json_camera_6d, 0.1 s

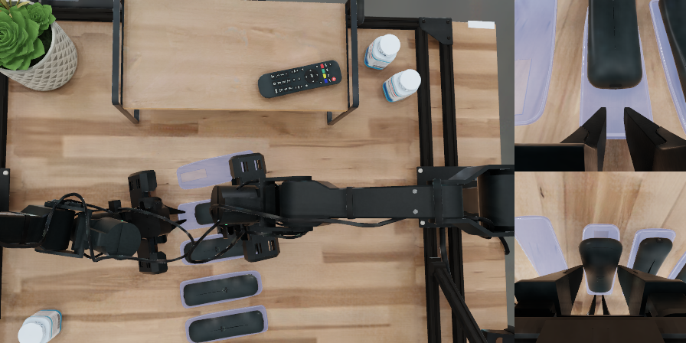R -31 71 800, -38 12 92, 17 98 -6, 42. L -153 90 816, 70 -6 71, 14 99 -6, 11. Camera 851, 9 -8 -99
{"right": {"position": [-0.031, 0.071, 0.800], "rotation": [0.910, -0.129, 0.394, 0.166, 0.984, -0.061], "gripper": 0.042}, "left": {"position": [-0.153, 0.090, 0.816], "rotation": [0.702, -0.143, -0.698, 0.142, 0.988, -0.060], "gripper": 0.011}}

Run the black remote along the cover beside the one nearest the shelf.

{"right": {"position": [-0.042, 0.073, 0.807], "rotation": [0.863, -0.114, 0.492, 0.165, 0.984, -0.062], "gripper": 0.000}, "left": {"position": [-0.159, 0.090, 0.805], "rotation": [0.701, -0.146, -0.698, 0.144, 0.988, -0.063], "gripper": 0.010}}
